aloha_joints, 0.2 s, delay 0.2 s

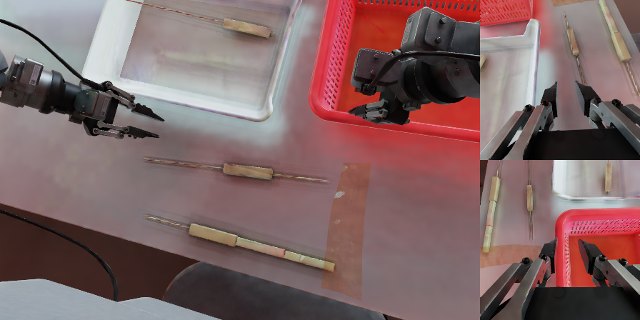R joints -17 30 -29 105 19 -30 -63, 395 -115 153, 0 52 -86, 100 0 0, 34. L joints 38 -14 29 -100 -27 -7 52, 310 216 81, 1 -68 -74, -100 1 -2, 25. Camera 184 -164 845, 13 27 -95, 24 -94 -24
[0.664, -0.238, 0.500, -1.742, -0.479, -0.122, 0.900, 0.25, -0.288, 0.529, -0.512, 1.825, 0.328, -0.529, -1.094, 0.33]

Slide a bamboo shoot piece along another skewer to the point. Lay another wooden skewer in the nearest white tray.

[0.860, -0.098, 0.623, -1.952, -0.405, -0.209, 0.599, 0.26, -0.257, 0.513, -0.729, 2.153, 0.498, -0.731, -0.728, 0.36]
